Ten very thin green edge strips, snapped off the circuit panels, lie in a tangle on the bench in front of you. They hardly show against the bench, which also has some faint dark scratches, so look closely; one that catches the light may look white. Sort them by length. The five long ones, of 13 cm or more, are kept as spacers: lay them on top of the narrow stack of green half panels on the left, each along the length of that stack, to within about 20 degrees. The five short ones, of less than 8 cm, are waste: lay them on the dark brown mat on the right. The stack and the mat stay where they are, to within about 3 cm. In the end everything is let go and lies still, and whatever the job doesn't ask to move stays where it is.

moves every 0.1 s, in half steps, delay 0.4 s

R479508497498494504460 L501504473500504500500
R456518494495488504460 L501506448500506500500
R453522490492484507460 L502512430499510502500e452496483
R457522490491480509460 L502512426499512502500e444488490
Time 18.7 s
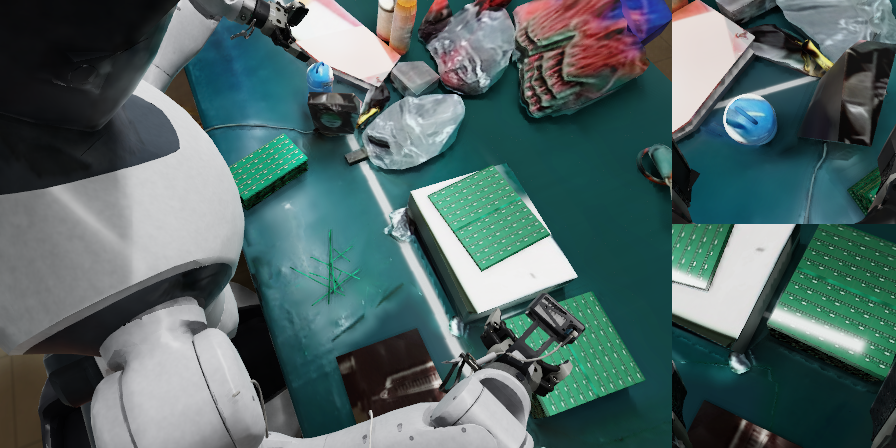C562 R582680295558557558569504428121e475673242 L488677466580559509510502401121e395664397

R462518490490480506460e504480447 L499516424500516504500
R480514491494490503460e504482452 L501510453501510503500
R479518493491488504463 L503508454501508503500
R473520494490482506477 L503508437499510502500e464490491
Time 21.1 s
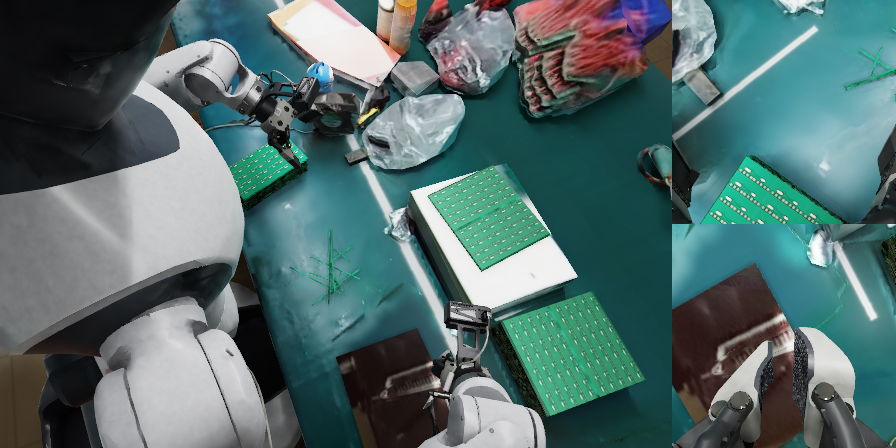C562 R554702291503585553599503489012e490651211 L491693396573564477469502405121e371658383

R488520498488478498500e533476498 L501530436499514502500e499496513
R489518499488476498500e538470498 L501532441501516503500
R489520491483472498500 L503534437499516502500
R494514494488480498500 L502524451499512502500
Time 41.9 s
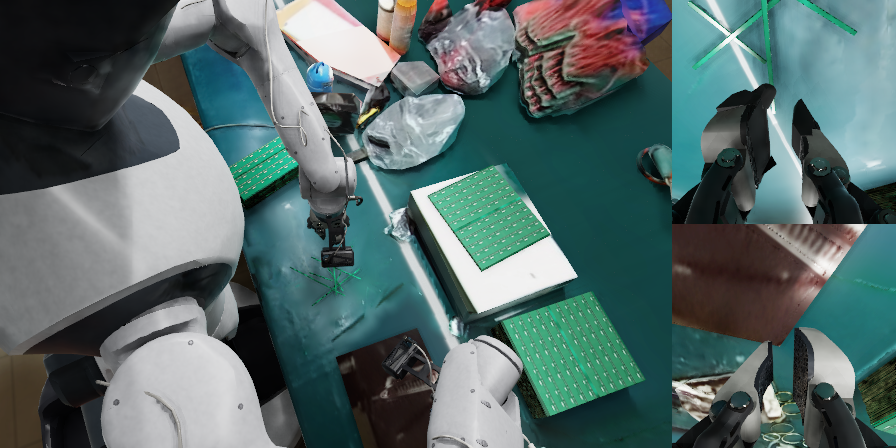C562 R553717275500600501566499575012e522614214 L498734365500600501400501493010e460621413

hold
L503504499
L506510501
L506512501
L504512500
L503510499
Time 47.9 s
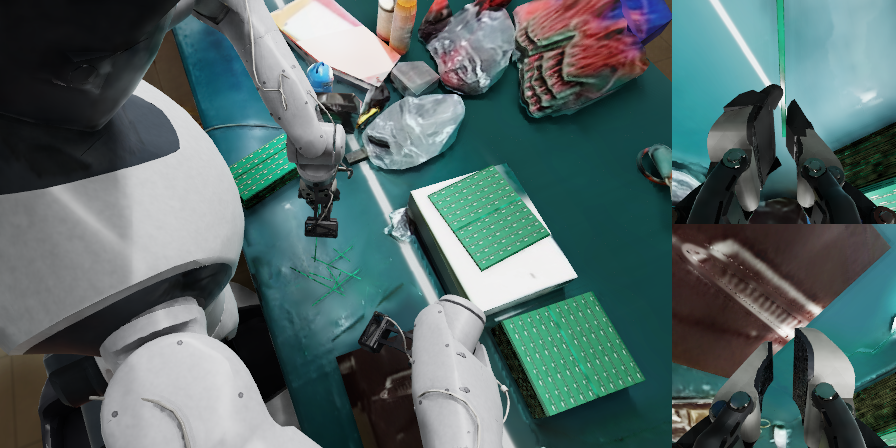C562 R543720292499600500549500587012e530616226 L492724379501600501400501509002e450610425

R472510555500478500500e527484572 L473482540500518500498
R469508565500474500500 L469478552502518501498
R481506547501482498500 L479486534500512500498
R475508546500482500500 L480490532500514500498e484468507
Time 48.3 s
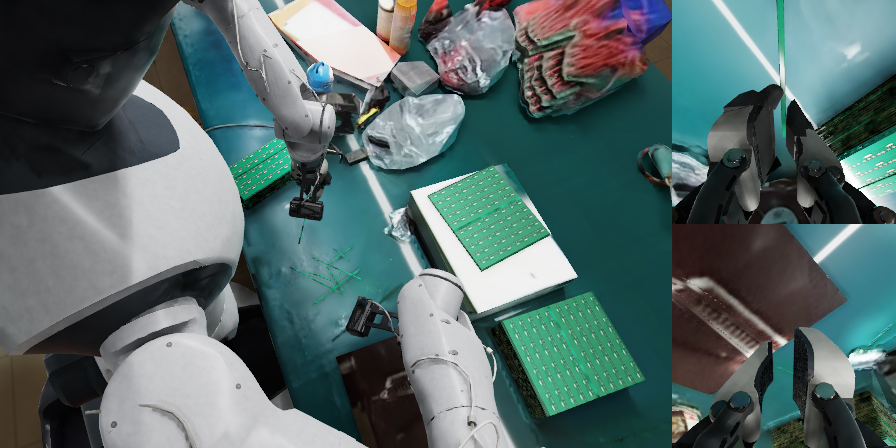C562 R538722303500600501538499593012e535616237 L487718387501600500402501521002e442605430

R470510554500480500500e514488578 L472492537499520502498e483460506
R465510567500476500500e512484594 L470490550502520501498
R482506545498482499500 L478494536502512501498
R479506546498482499500 L479498530500512500498
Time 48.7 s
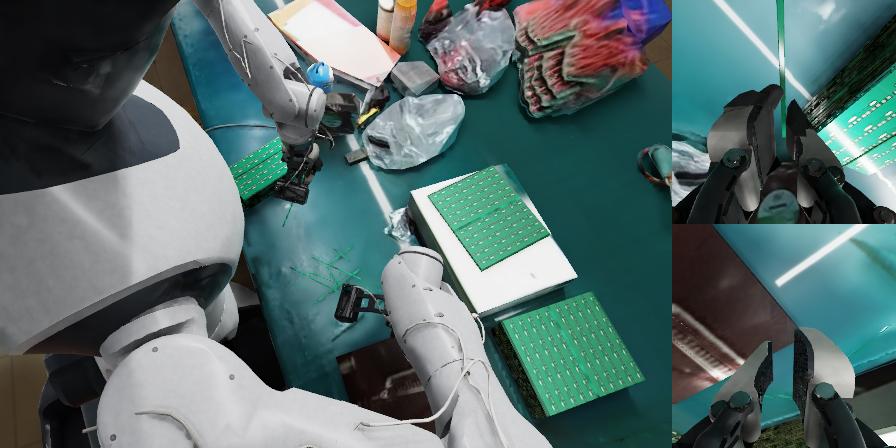C562 R533723313500600501524499597012e538615249 L482715395501600500405501533002e435601434

R473510553498478499500e496490578 L476498535500520500498e494466499
R462510568500474500500e493488592 L471498544501520503498e495458497
R481504542499482497500 L483498532504512502498
R481506542501482498500 L484500530502514501498
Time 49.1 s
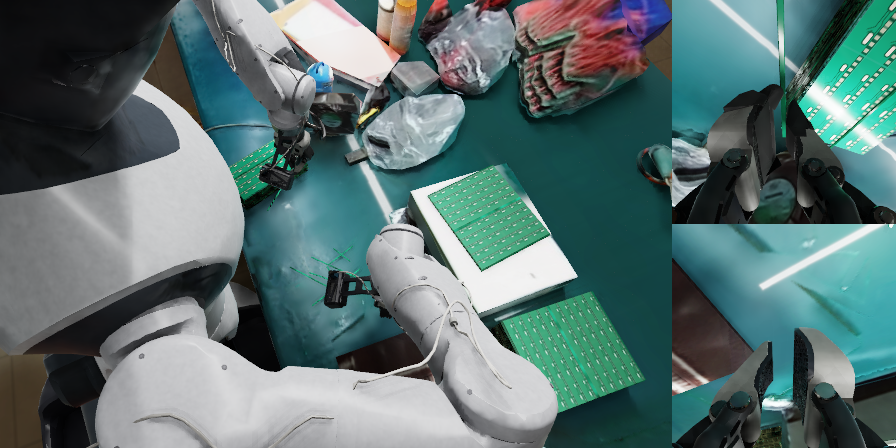C562 R528725324500600500510500599012e539614263 L478714402502600500410501544002e432595435

R475510553500476500500e482488574 L477502538500522500498
R470510554500476500500e477482583 L476502539500520500498e495474497
R476508555499470497500 L476506539502522501498e500474496
R473512561499466497500 L475506546502528501498
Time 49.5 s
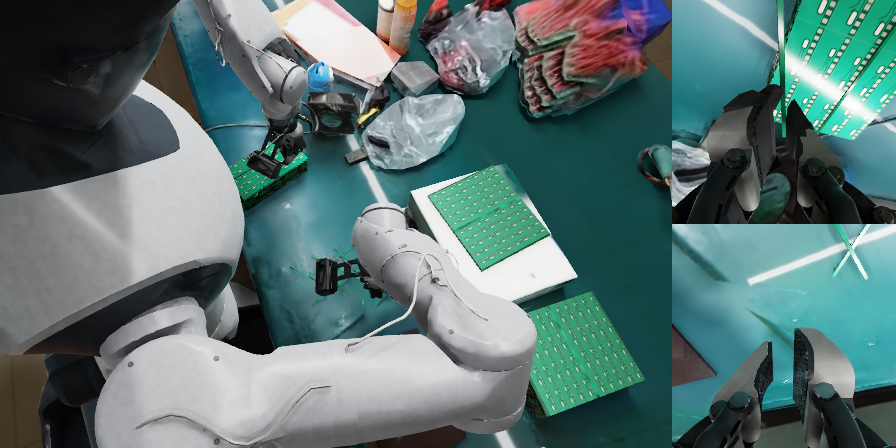C562 R522726334500600500496500600012e538612277 L474713409501600500417501555002e430589435

R479510543501478498500 L480506532502518501498
R478512536500478500500e469484560 L485510528504516502498
R481512535500474500500e463480567 L485514524500522500498
R491506534500476496500 L485512524501516503498
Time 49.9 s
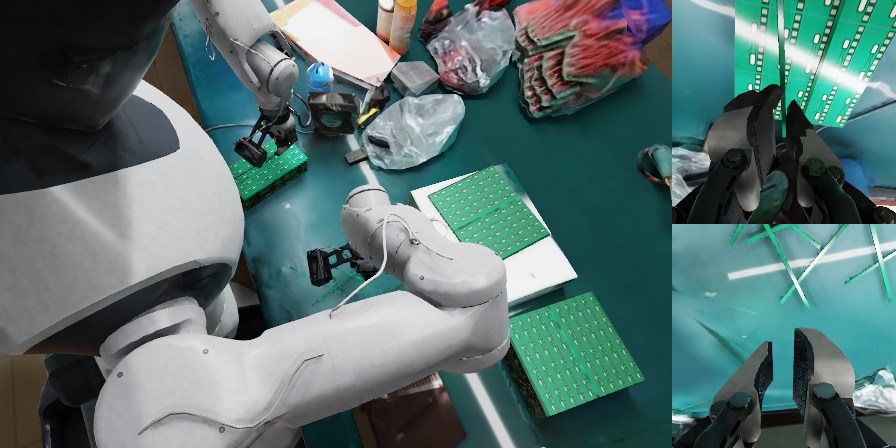C562 R516728346499600500475499597012e533611290 L469714416502600499428502570002e428586435

R490508526499478497500 L489514517501508503498
R489510524498476499500 L494516511
R488510521500478500500 L491516509
R492508514500486500500 L494512506502502501498
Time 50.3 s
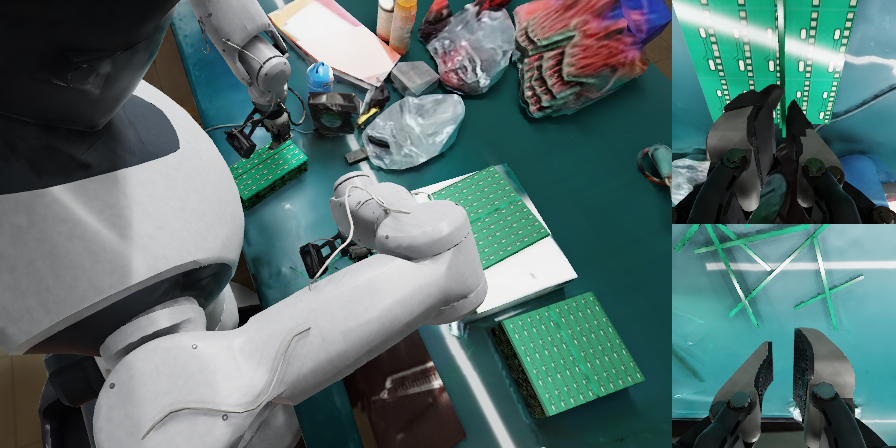C562 R512730353499600501460499592012e528610301 L466716421501600500437501578002e429585434

R495508509500488500500 L498510504
R494508511500486500500 L496510503
R495508509500484500500 L499512502
R494508511500484500500 L501510503
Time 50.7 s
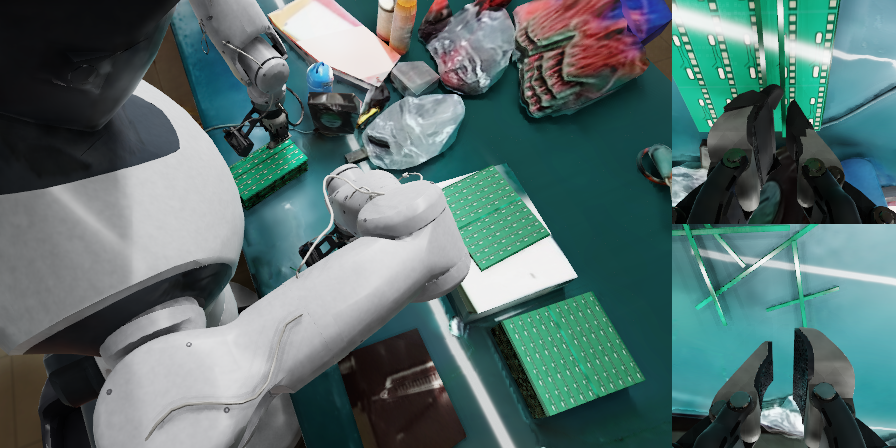C562 R510732357499600500448499585012e524610306 L465719422502600500439501579002e429586434

R496506507498490499500 L500508500
R496506507 L499508502
R498504504 L499506502
hold
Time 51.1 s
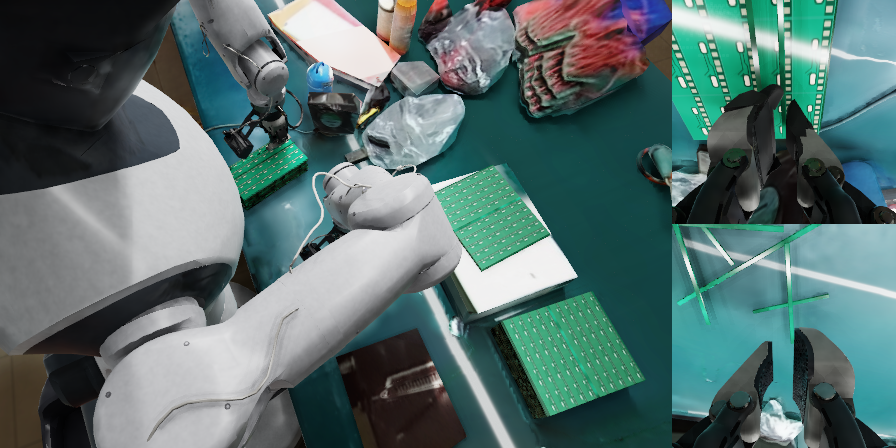C562 R509733359499600500439499579012e521610309 L465721422501600500439501579002e430587434

hold
hold
R500508500500498500500 L502502501500500500514
R499514502 L500500500500500500509
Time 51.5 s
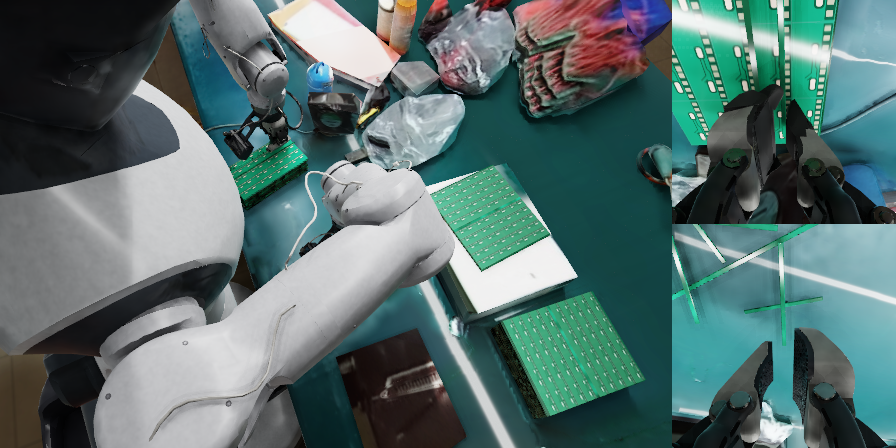C562 R509734360499600500438500578012e520611310 L465721422501600500439501579002e431588434

R497516501500498500500 L500500500500500500506
R497514501
R500510500e505518491
R500508500e509518489
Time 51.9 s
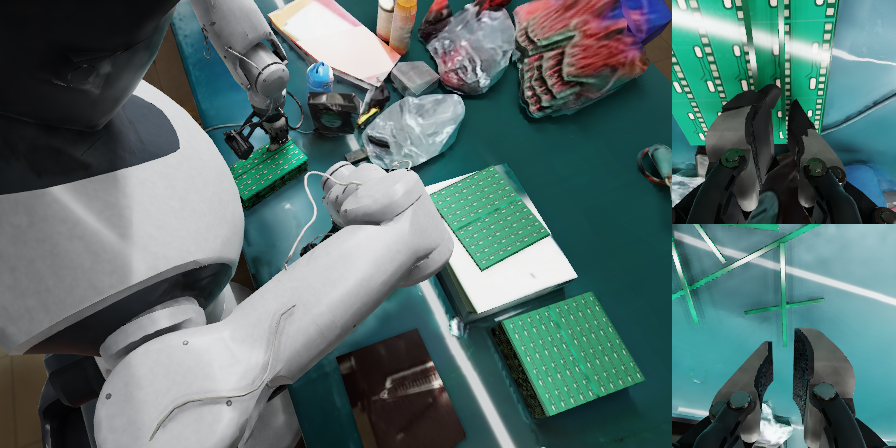C562 R509735360499600500437500578012e520612310 L465722422501600500439500579011e431588434

R497508501
R498508499
R500506500
R500504500
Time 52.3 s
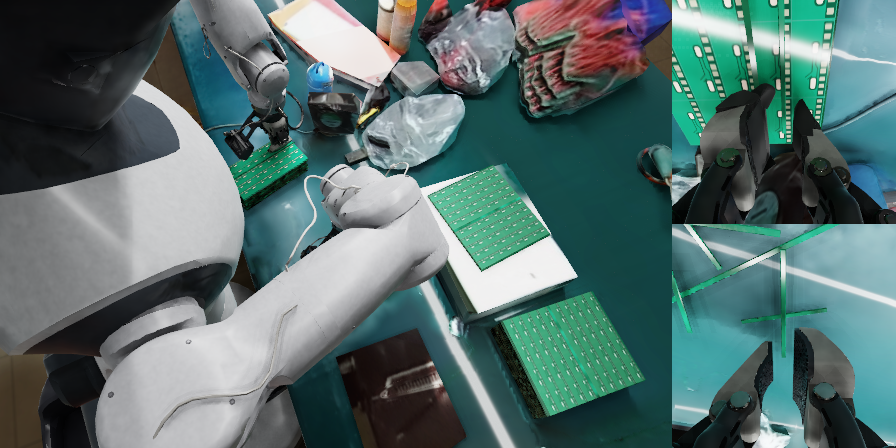C562 R509738360500600500436500577012e520615310 L465722422501600500439500579011e431588434

R502504501
R500504500
R500504500e505510491
Re505510491
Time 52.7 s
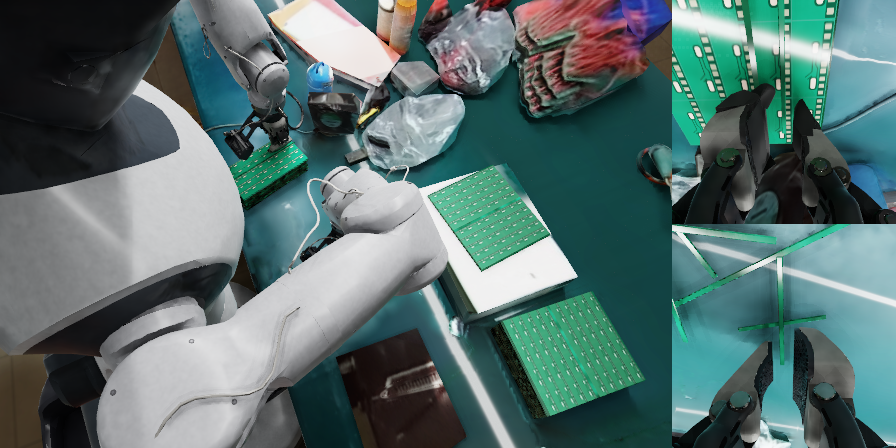C562 R509739360499600500436500577012e520616309 L465722422501600500439500579011e431588434

hold
hold
hold
hold
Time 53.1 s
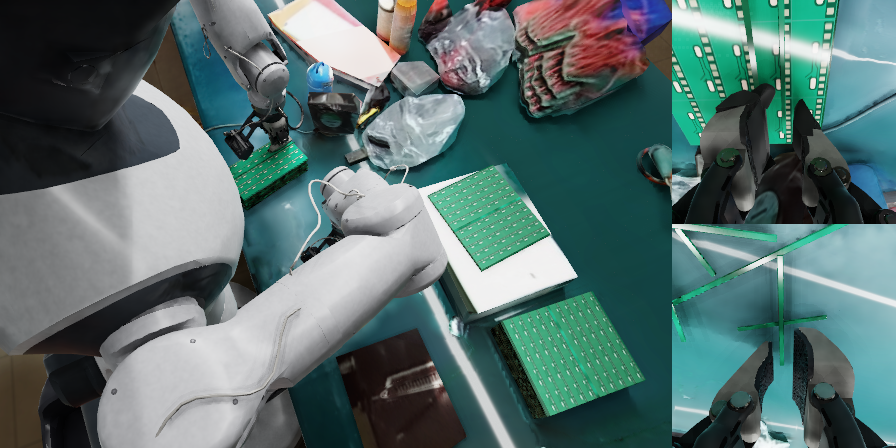C562 R509739360499600500436500577011e520617309 L465722422501600500439500579011e431588434

hold
hold
hold
R499502497500498500489
R499502497500498500489
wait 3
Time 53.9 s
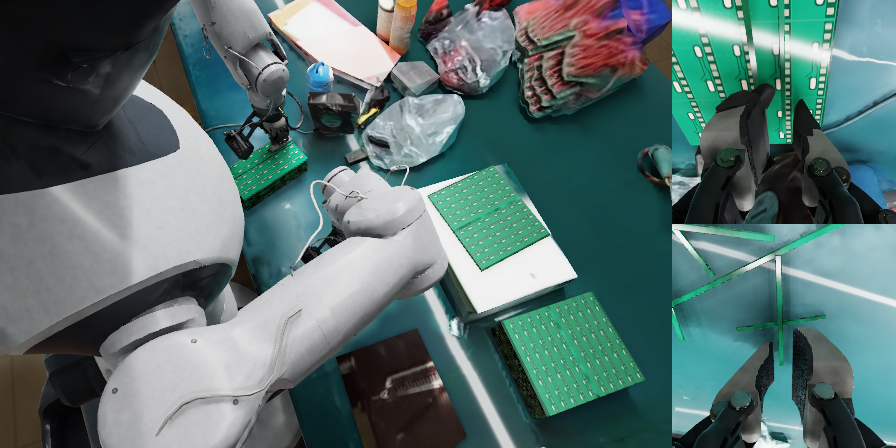C562 R509739360499600500436500577004e520618309 L465722422501600500439500579011e431588434

hold
R498492499 L500488500
R498482499 L500476500
R502468501 L498462499
R505460503 L497454501
R505474503 L500470500
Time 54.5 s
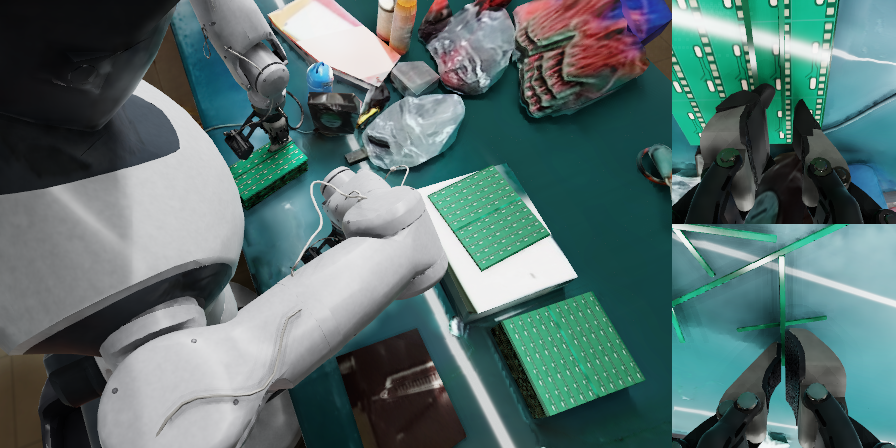C562 R508739360499600499436500577002e521617308 L465721422502600500439501579011e430587434

R503490504 L502490501
hold
hold
hold
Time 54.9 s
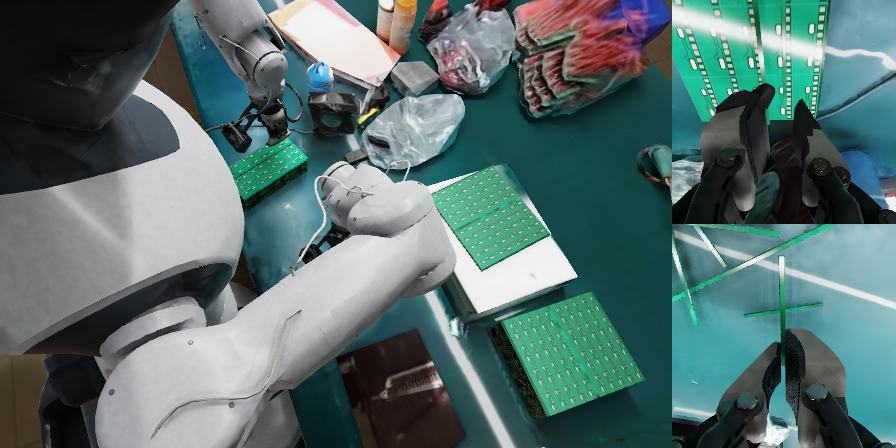C562 R509734360499600499436500576002e522613308 L466714422502600500439501579011e428583434

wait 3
R510488478 L506500476
R517478457500502500500 L515500451
R528480440500508500500 L524504431
R530486434500510500500 L526506428
R530490430500508500500 L526508425
R520494456 L516506454
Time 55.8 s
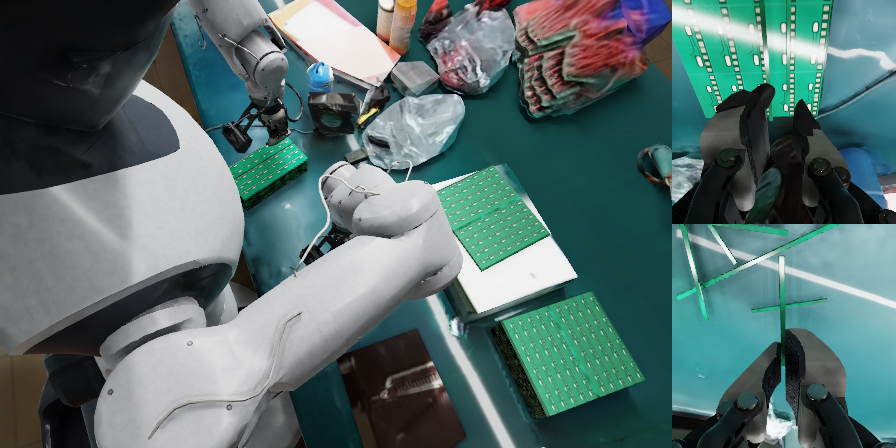C562 R510731356499600500436500577002e525610304 L466714418501600501438500579011e429583434

R520498456500506500500 L516508454
R524498445500508500500e518478467 L520512443
R529500427499510502500e521476459 L526514428
R523498451 L515510449
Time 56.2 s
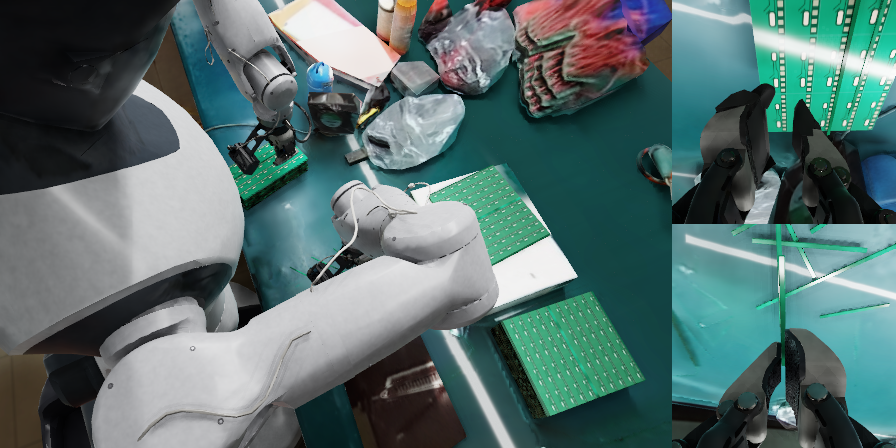C562 R515729344500600500440500580002e531606296 L471715406501600500439501579011e436587432

R521500450498506499500 L516512450
R525500443500508500500 L522514439
R530500430500510500500 L526516428e560524467
R522498453500506500500 L518512451e549508470
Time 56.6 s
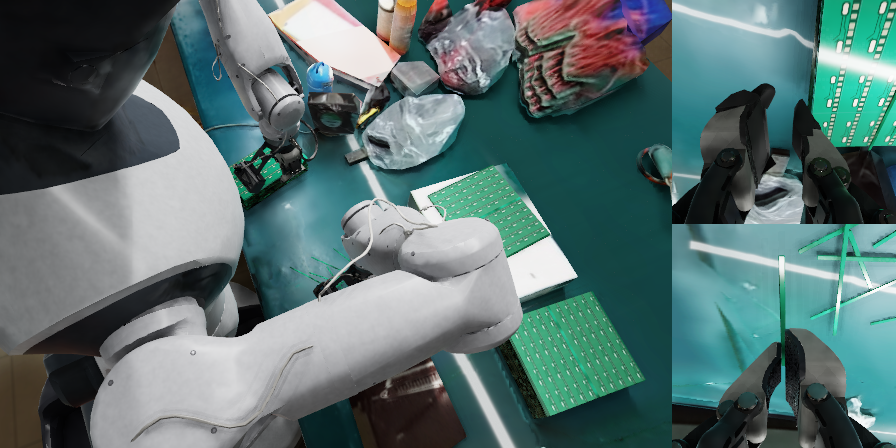C562 R519729334499600500444500583002e534602289 L475717395501600500439501579011e442591430

R517500457500506500500 L519512453
R520500452500508500499 L524516445
R525500438498510499500 L526516428
R518498460500506500500 L518512451e541510463
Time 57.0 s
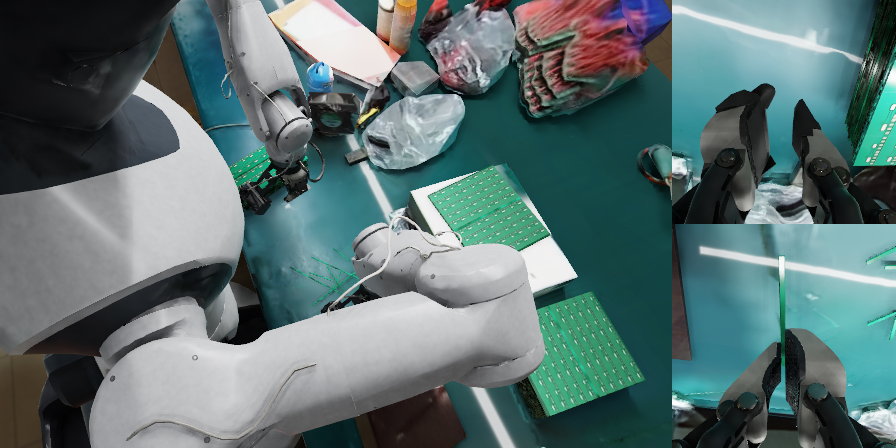C562 R524729323499600500448500585002e537600281 L478719384501600500439501579011e451596425

R515500465500506500499 L518512451e543508460
R516502459500508500499 L525514447
R519504449500510500499e506502453 L527516430
R514504467500506500499e504502463 L519512449
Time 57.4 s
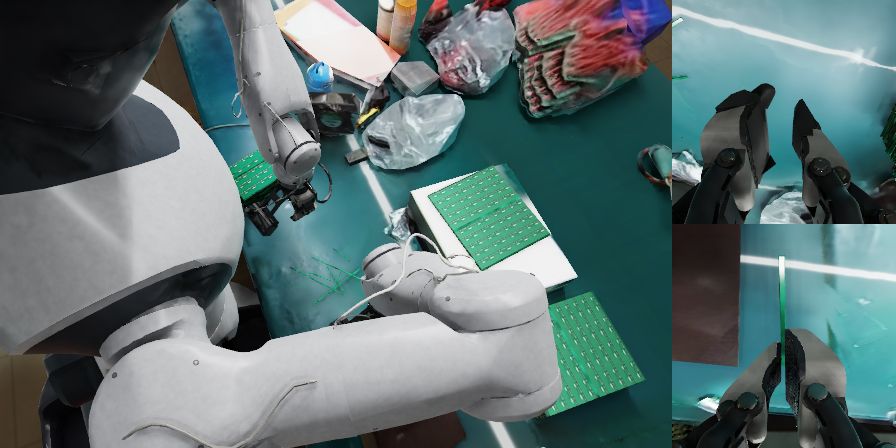C562 R527729314500600500452500588002e539599274 L482722372501600499439501579011e459600419

R511506472500506500500 L518512451e534508455
R511510467499508502500 L523514442e540510444
R512514461499510502499 L527516430
R510510474500506500499 L520512452
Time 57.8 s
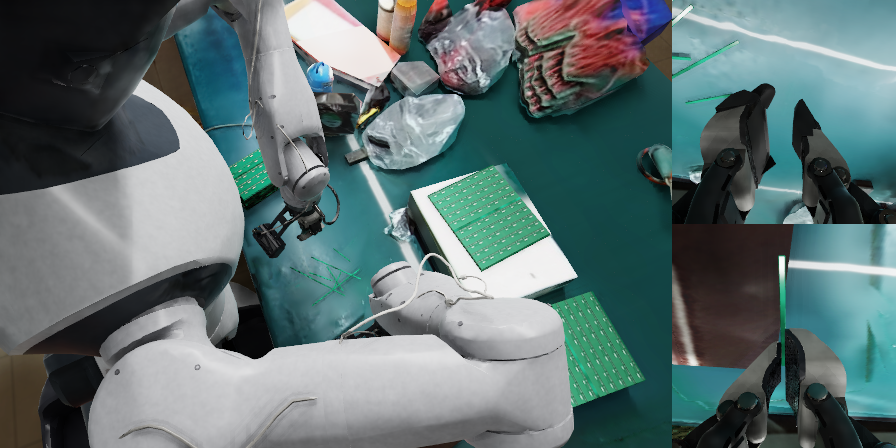C562 R530729306500600500457500590002e540598267 L486724362501600500439501579011e466603411

R509512480500506500499 L516512450
R508518482500506500499 L523516442e527516444
R507520479500506500499 L522518432e529514436
R504514484 L518514455
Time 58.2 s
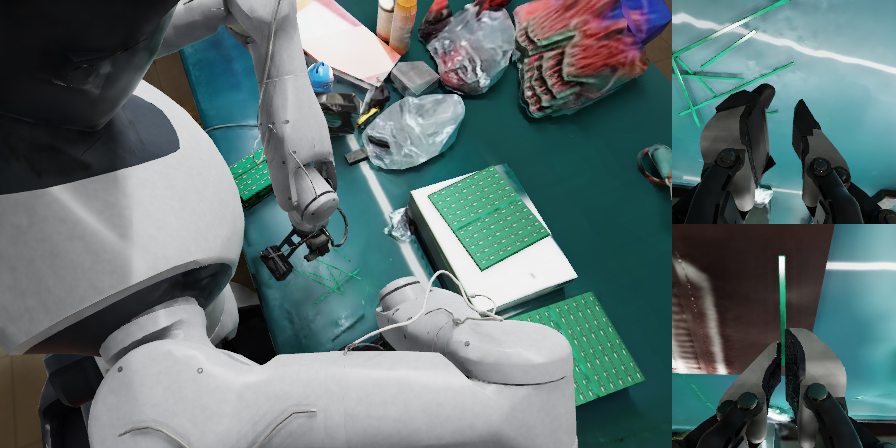C562 R532731300499600500461500592002e540599263 L490727351501600500439501579011e472606401

R503512490 L512514466
R502512492500502500499 L511514467
R501512494 L509512466
R501512494 L508510473
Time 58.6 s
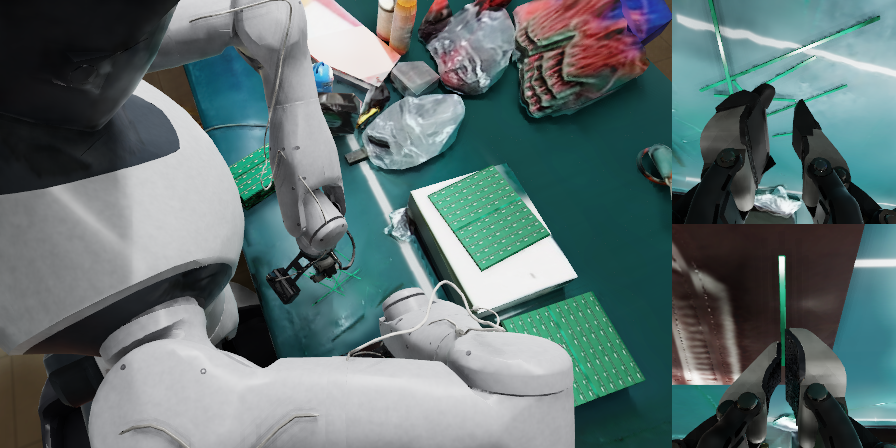C562 R534734298499600500465499594002e540601261 L494730340501600501439500579011e476610392

R500510496 L508508477
R500508496 L508506482
R502504496 L505504487
R502504496 L502504488
